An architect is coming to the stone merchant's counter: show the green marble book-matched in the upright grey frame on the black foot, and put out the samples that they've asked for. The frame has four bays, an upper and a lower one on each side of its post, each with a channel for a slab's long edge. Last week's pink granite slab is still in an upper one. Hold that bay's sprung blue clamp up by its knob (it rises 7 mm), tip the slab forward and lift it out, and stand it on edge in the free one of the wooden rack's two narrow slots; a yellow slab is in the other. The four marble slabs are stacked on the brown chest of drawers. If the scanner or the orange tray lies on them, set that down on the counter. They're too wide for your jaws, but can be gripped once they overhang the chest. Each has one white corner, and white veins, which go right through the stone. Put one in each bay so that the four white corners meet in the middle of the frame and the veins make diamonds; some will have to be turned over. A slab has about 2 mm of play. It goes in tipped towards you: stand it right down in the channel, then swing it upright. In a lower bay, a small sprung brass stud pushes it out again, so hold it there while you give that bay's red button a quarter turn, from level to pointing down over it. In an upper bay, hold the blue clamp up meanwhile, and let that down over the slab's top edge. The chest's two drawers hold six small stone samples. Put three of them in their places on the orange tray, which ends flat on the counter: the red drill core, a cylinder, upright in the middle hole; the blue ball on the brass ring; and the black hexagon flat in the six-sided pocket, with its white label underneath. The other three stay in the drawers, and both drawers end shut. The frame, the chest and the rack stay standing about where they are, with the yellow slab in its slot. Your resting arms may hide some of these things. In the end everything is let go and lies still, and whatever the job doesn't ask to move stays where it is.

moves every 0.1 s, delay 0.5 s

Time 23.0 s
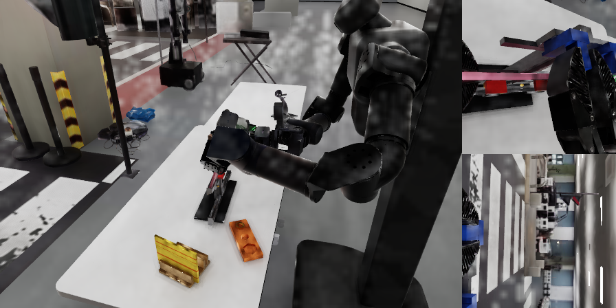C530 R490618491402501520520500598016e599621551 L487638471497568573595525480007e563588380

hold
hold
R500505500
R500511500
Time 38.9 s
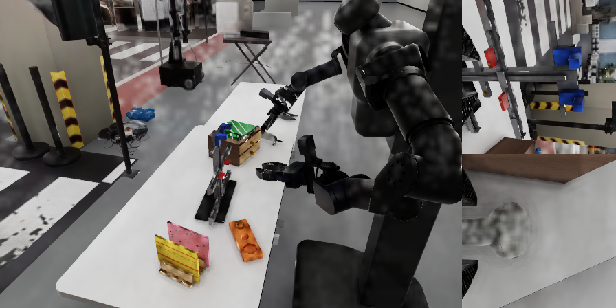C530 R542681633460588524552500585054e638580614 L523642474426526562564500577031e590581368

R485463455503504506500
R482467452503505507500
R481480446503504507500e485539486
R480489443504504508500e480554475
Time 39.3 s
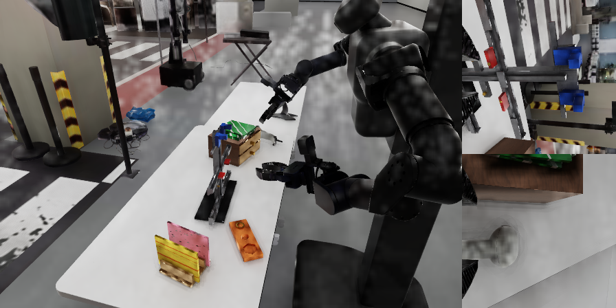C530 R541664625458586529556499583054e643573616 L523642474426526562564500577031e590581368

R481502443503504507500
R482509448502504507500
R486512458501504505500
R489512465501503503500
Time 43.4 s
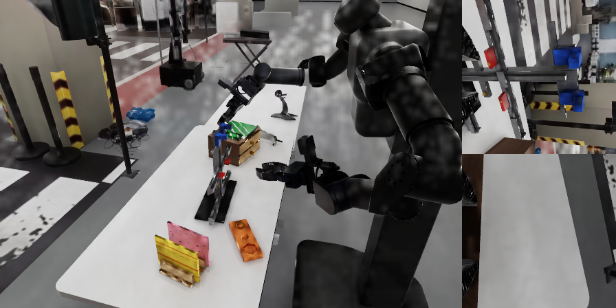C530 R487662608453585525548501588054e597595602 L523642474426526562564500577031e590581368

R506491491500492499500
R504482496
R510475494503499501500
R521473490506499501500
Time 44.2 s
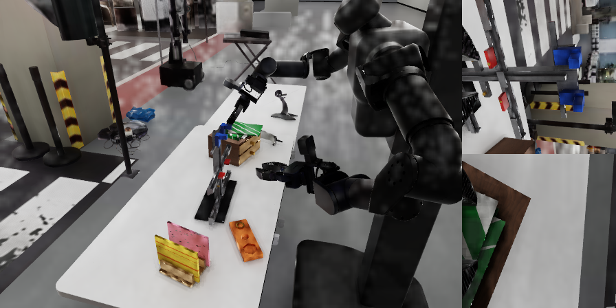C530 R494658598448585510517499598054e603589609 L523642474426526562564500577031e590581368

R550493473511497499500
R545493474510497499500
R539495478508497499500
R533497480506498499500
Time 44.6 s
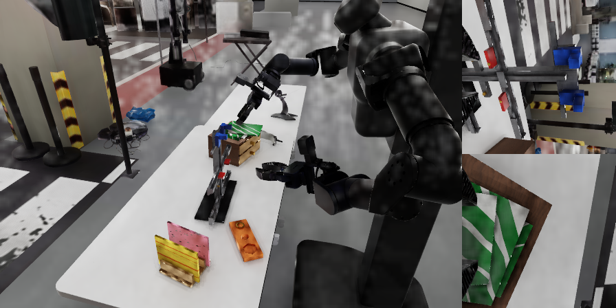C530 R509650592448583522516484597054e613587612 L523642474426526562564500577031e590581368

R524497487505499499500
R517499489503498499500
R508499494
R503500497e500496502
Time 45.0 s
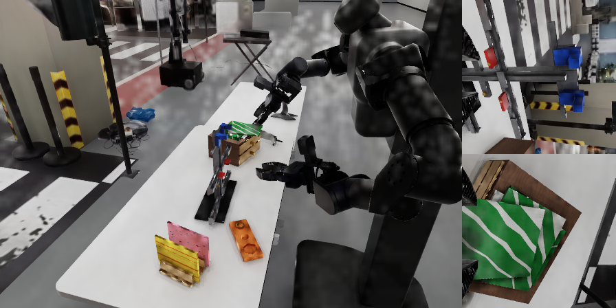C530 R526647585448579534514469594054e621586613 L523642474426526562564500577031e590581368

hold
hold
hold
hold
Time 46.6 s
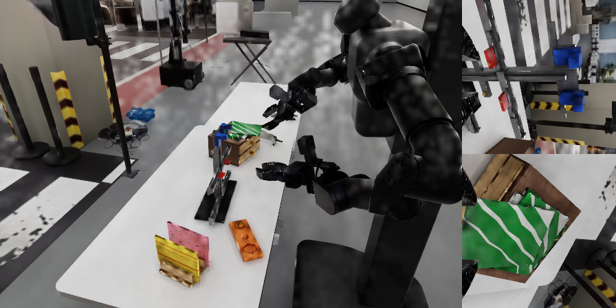C530 R536646580441564549514449585054e628594607 L523642474426526562564500577031e590581368

R501521501530500491500
R500520504528500490500
R497515505523500491484
R497513505519499492484
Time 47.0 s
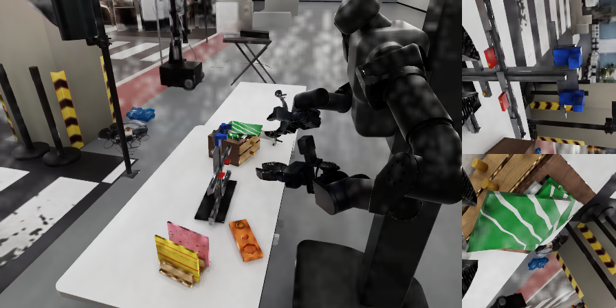C530 R540651580443543570519424562054e638615578 L523642474426526562564500577031e590581368

R497508505514499495480
R499506504511500496488
R499503501506500498493e498502490
hold
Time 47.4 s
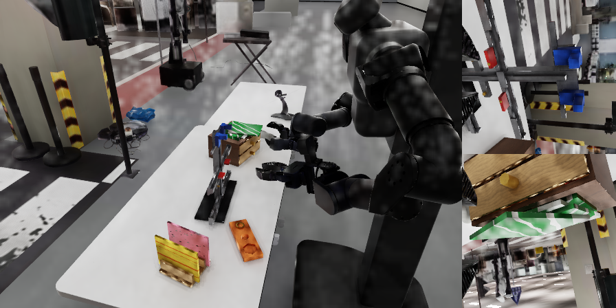C530 R541660581447512584507402519052e632621564 L523642474426526562564500577031e590581368

hold
hold
hold
R491499504
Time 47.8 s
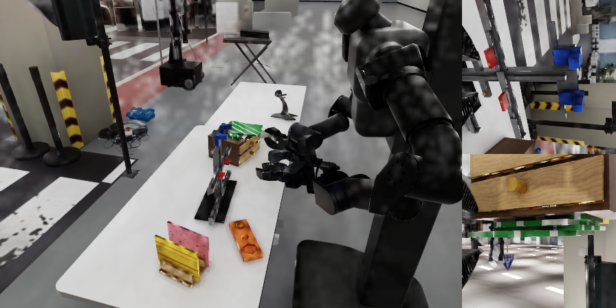C530 R540663582447500585501400501032e628622560 L523642474426526562564500577031e590581368

R480499507
R471497509500500500493
R469497509500500500493
R475497507500500501493e485501493
R482497504e491501491
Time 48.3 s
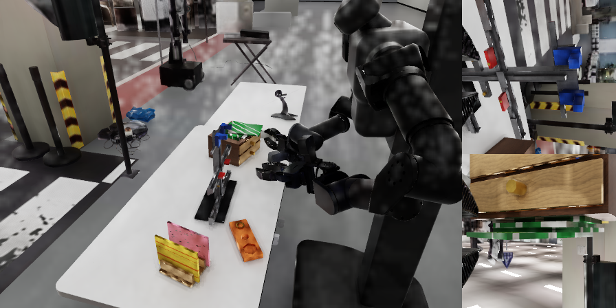C530 R540663582447500585500400500031e628622559 L523642474426526562564500577031e590581368

R493501500500500500476
R497499501500500500477
R498499500500500500486
R499501500499500500494
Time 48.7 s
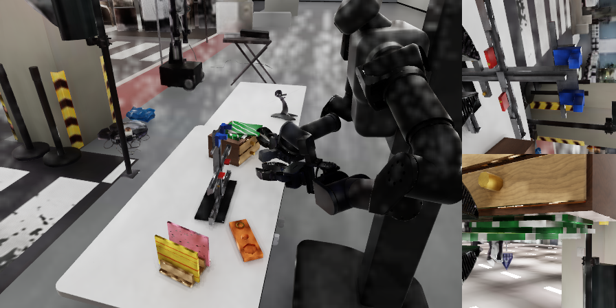C530 R529663586447500585500400500025e620623560 L523642474426526562564500577031e590581368

R500501500500500500494
R500501500500500500494
hold
hold
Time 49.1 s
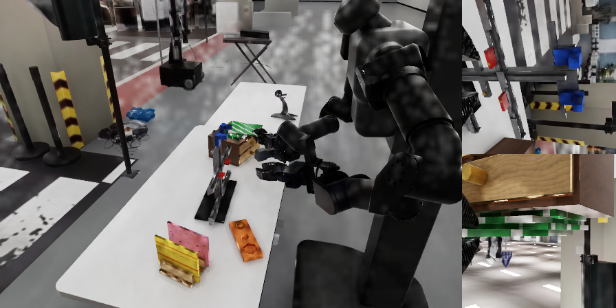C530 R526662587447500585500400500007e618623558 L523642474426526562564500577031e590581368

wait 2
R507492495 L501510507499499499484
R514484491 L502521513499498498484
R520472486496493498494 L504532519498498497472
R523464484492487496494 L503539522497498497480
R524460481486480492494e569487512 L504546528498497497489
R528456476480473487494e572474539 L504551530497497497500
R532446471476467484494e570459571 L505551529497497496500
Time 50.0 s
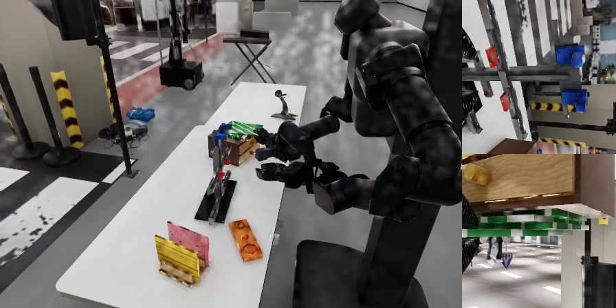C530 R528661586448501585499400500007e620623558 L523645476425527561563500578024e592584370

R536440465472461482494e569440592 L503547527497497496500
R533445456469457480494e563423602 L504540523497498497500
R529452450469455479494e550406606 L503533519498498498500
R514467446472458481494e527405592 L502524513
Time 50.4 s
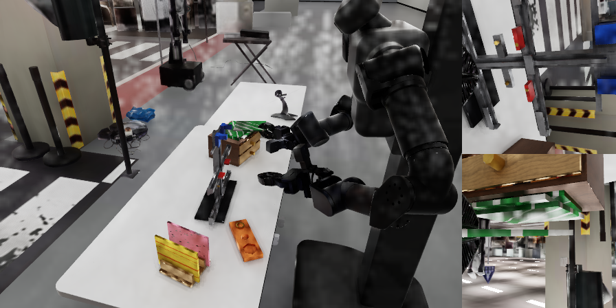C530 R533654583438510578495400508007e633621563 L524661486424531557560500580000e598599380

R495482451476465487494e504421564 L503517509499499498500
R479500460481472491494e491455536 L502509504
R469512463483475492494e481483520 L501503502
R464519471487479494494
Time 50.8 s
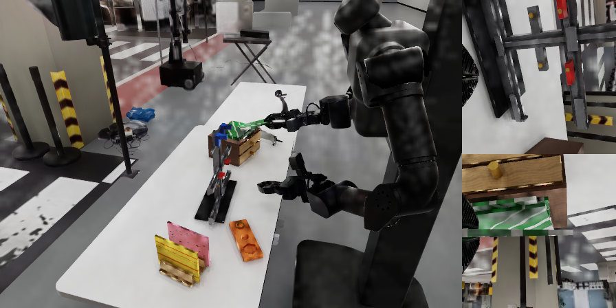C530 R540645576420539546471409528007e648607584 L525678497423536553556500583000e602611395

R462525472488482495494
R463529469488483495494
R464530465487482494494
R466527470489484494494
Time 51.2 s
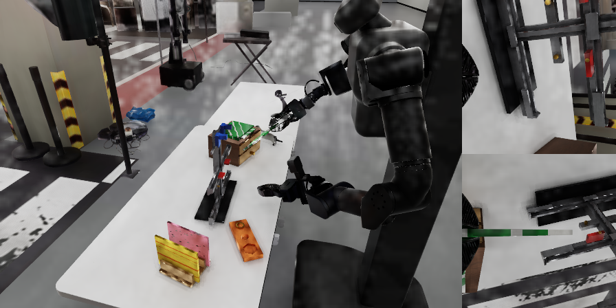C530 R540645554425564487436432535007e652583607 L526683500423538551555500583000e602615400

R466523475490486496494
R466516485494492498494
R466511495497496499494
R473504498
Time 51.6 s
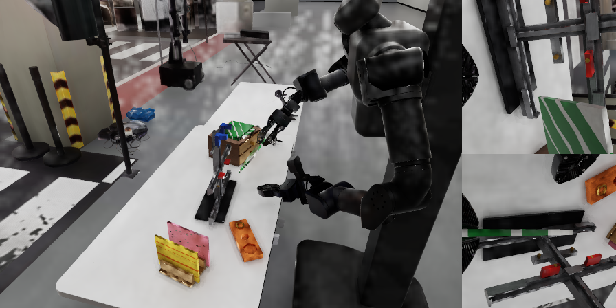C530 R528657540441566454420446526007e639592606 L526683500423538551555500583000e602615400

R479501501
R489499500e490499501
R495498499e495497503
R499498499
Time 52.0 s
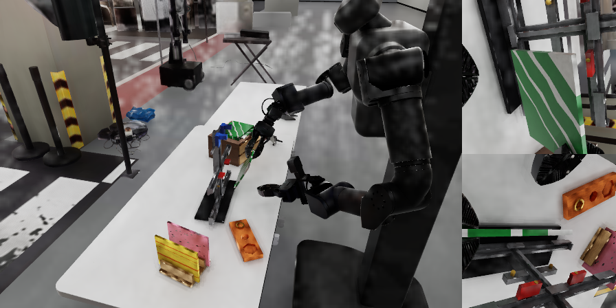C530 R516666531454564438412455518007e623603600 L526684500423538551555500583000e602615400

R499498499
R498498499
R498498499
R499498499
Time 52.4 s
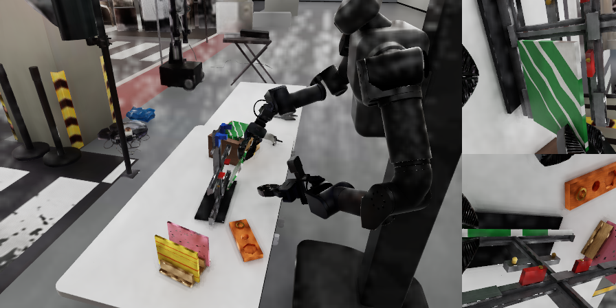C530 R509668531455563437412455518007e617605597 L526684500423538551555500583000e602615400

hold
hold
hold
hold
R494499505500500499494 L494500502500501500500
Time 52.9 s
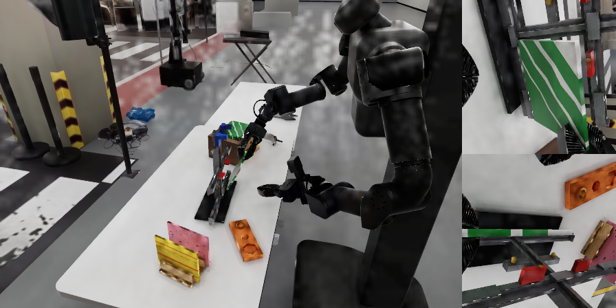C530 R509667531455563437412455518007e616605598 L526684500423538551555500583000e602615400

R487498508501500498494 L488500505500502501500
R485498506 L477498509501503502500
R487499502 L470498513502504501500
R494502499 L465497513501504501500
R497501497 L466497512501503502500
R499501496 L470497511501503502500
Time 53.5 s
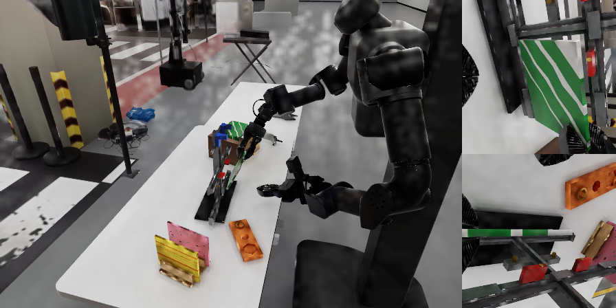C530 R508667532456564437412456517007e615605598 L525684501424539552556500583000e601615401

R500502496 L474497510501503501500
R501504498 L477497508
R502506499 L481498506501501501500
R502507499 L486499504
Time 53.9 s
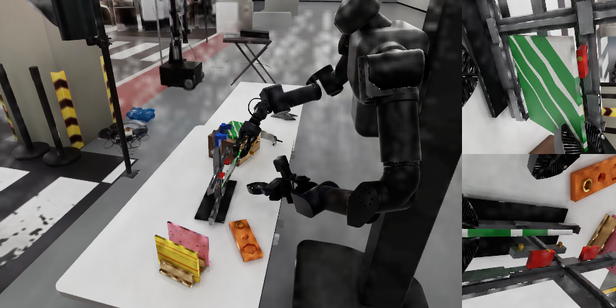C530 R504667533456564437412456517007e612605597 L514684506427537557561499579000e595617404

R502508498 L489499502
R501507498 L491498502
R501507499 L493499502
R499505499 L493499501
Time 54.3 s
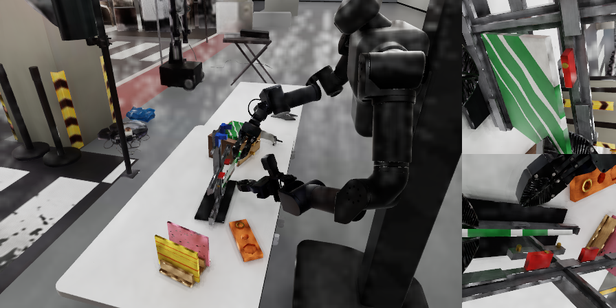C530 R503668533456564437412456517007e611606596 L505683509428535560564499577000e589618408

R498504500 L494499502
R498503500 L494499501
R498503499 L494499501
R499502499 L495499501
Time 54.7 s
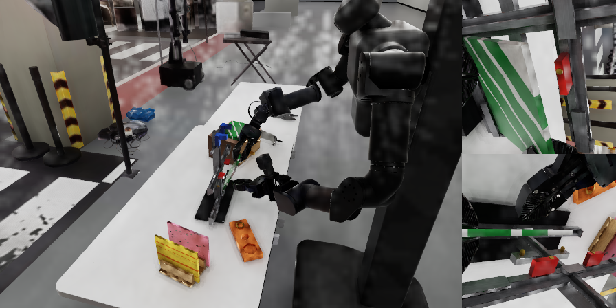C530 R504670532456564437412456517007e611606595 L501683510428535561564499577000e587619410

R500502500 L497499501
R500502500
R500502500
R500502500
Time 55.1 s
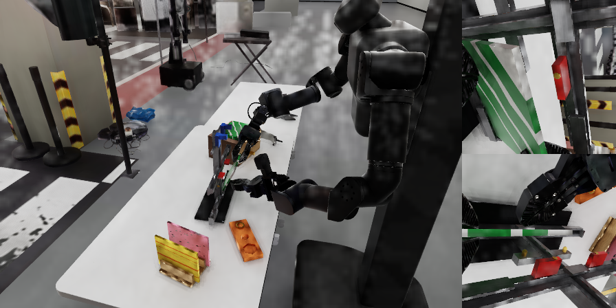C530 R503672532456564437412456517007e611606595 L499683511428535561564499577000e586619410

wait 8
R502501501500501500514
R504500501500501500510
R510493508500500500508
R513486515
R519480521
R525477522
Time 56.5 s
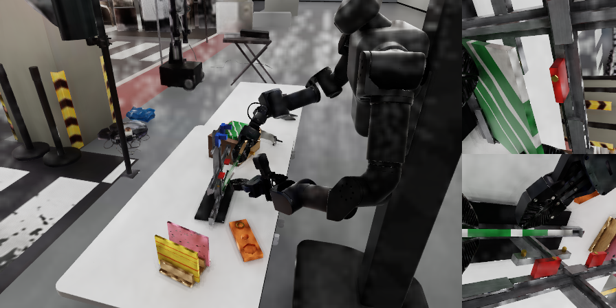C530 R503672532456564437412456517008e611606595 L498683511428535560564499577000e585619411

R522476516498505500500
R517476507496510502500
R507476488492518504491
R497478476489526506491
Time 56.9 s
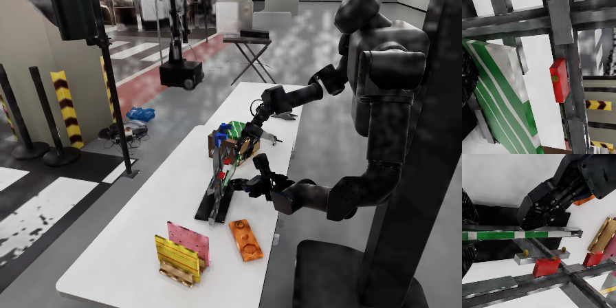C530 R507668536455563437412456518016e615604599 L498683511428535561564499577000e585619411

R493481465487526506487 L496499501
R491485465488524505493e513528466 L491498502
R483495468492516503500e496526469 L489498502
R480505468495508501500 L489499501
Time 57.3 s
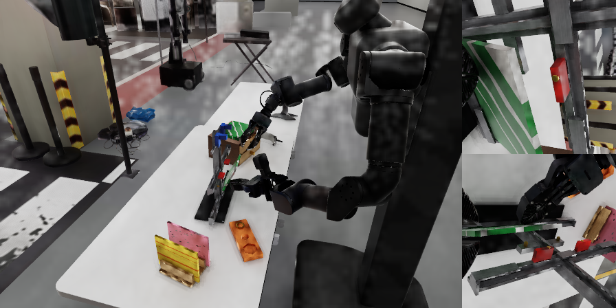C530 R513658541446559441417454530015e626598604 L498683511428535561564499577000e585619411

R475509478498504501500 L490500502
R477512481 L490500502
R482511488 L494500501
R488508490 L497500500
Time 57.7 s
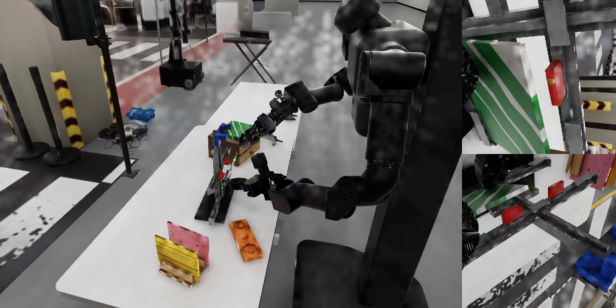C530 R507651530422546457438455564000e633606594 L496682511428534561564499577000e584619412

R494504495 L497499499
R498501498 L497499499
L497499499
L497499499
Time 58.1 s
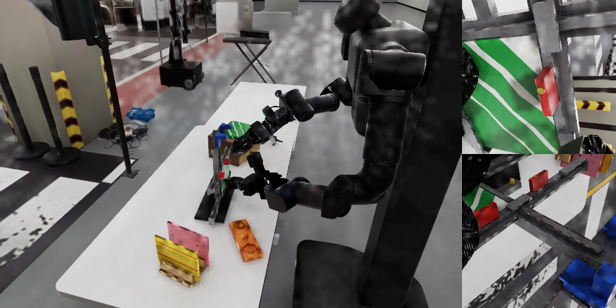C530 R499654522419544460442456569000e626614585 L493682512429535561564499576000e583619413

L497499499
L497499499
L497499499
L497499499
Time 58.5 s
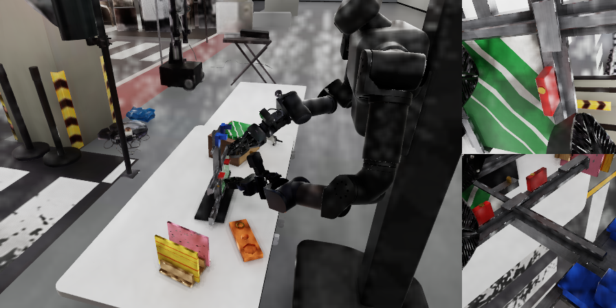C530 R496655520419544460442456569000e623615583 L493682512429535561565499576000e583619413

L497499499
L497499499
L497499499
L497499499
L497499499
R499507499 L497499499
R497514499 L497499499
R498517499 L497499499
R499516499 L497499499
R500515498 L497499499
R501514498 L497499499
R501513496 L497499499
R500511494 L497499499
R500508495 L497499499
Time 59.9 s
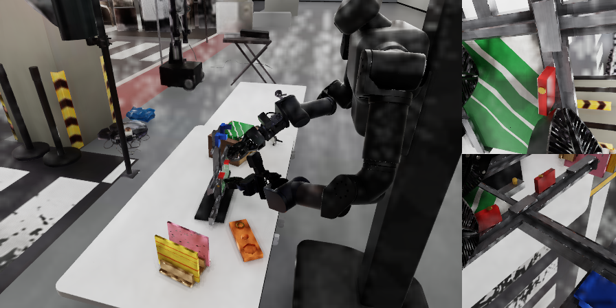C530 R495659520419543460442456569000e623616582 L493682512429535561565499576000e582619413

R500505494 L497499499
R500504493 L497499499
R500503493 L497499499
R500502493 L497499499
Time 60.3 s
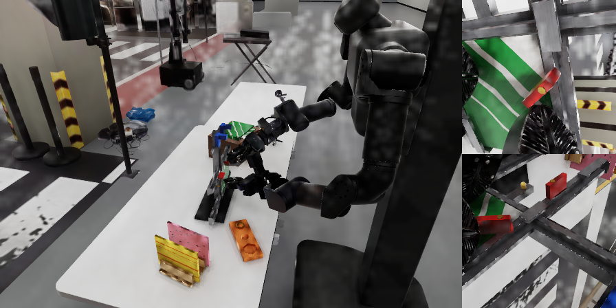C530 R495665519419544460442456569000e622616580 L493682513429535561565499576000e582619413

R499502492 L497499499
R499502493 L497499499
R500501496 L497499499
R500500498 L497499499
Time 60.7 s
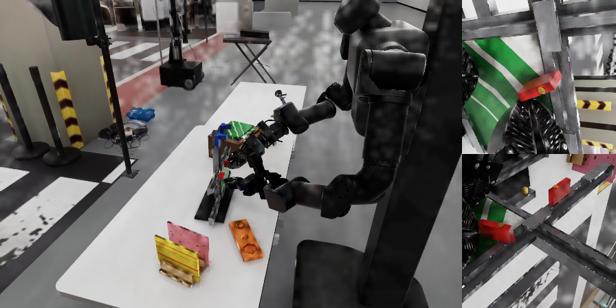C530 R495667518419544460442456569000e621617579 L493682513429535561565499576000e582619413

L497499499
R501500498 L497499499
R501500498 L497499499
L497499499
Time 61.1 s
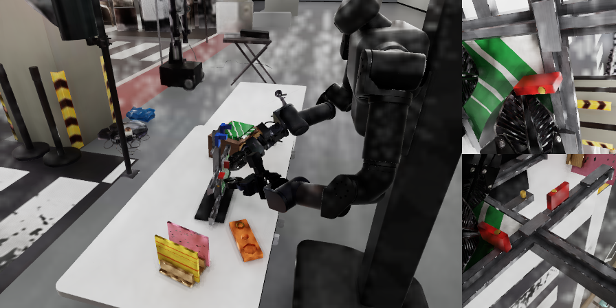C530 R495668516420544460442456569000e620618577 L493682513429535561565499576000e582619413

L497499499
L497499499
L497499499
L497499499
L497499499
L497499499
L497499499
L497499499
L497499499
L497499499
L497499499
L497499499
R509497506 L505495492
R518494511 L513492486
R527490521500502499500 L526489478
R533488527499503499500 L535486474
R528490530497509498500 L531484475
R520492530496514497500 L525483480501501500500
R513494524496514497514 L517484486501500501514
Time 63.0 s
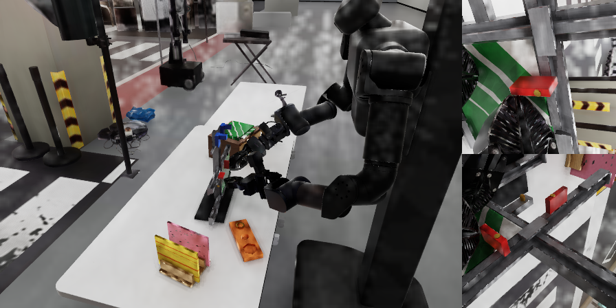C530 R496668515420544460442456568000e622617578 L493681512428534561564499577000e583619412

R508496521496513498510 L513487488500500501509
R505497518496512498530e512499495 L510488491501501500528
R505498517496512498524e510499495 L509490491501500500523
R504496517496512498535 L511487488501500501518
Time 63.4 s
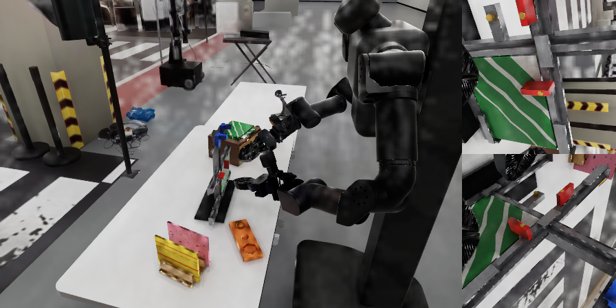C530 R508663526417544466447459575000e635613584 L503674501428534560564499577000e589613398

R505497517496512497525 L514482485501501501508
R507495526494518497516 L519473477501500501500
R509494534492524496506 L523465472501500502500
R512493539490529495500 L525465472
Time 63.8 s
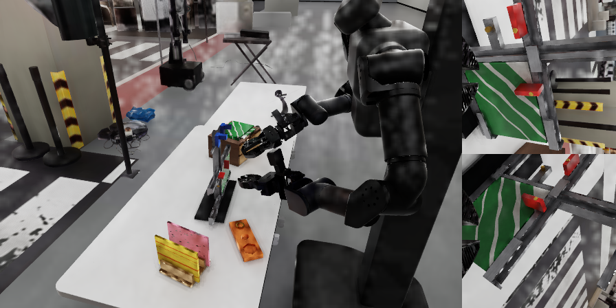C530 R511661534413545479461466586020e642612581 L507668496427532561564499577018e591608390

R512491542490531495500 L523468474502501501500
R512491543489532494500 L519473480
R512491543489532495500e492509459 L517480482501500501500
R512489543490531496500e484509465 L512484488
